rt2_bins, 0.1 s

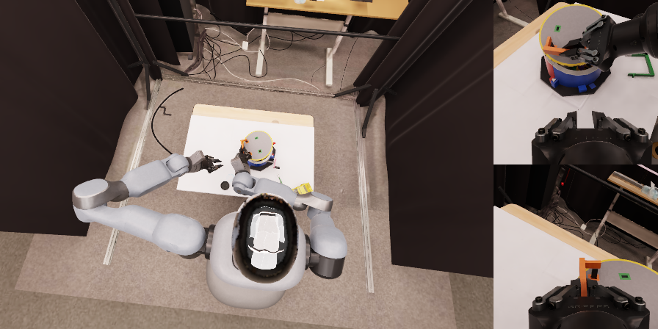R 512 100 145, 83 8 -55, 31 -89 34, 9. L 398 203 161, 34 -54 -77, -85 -53 0, 23. Camera -1 42 1400, 31 2 -95, 10 -99 1

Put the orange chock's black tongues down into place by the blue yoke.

0 128 127 127 128 128 128 255 128 128 128 128 128 128 194
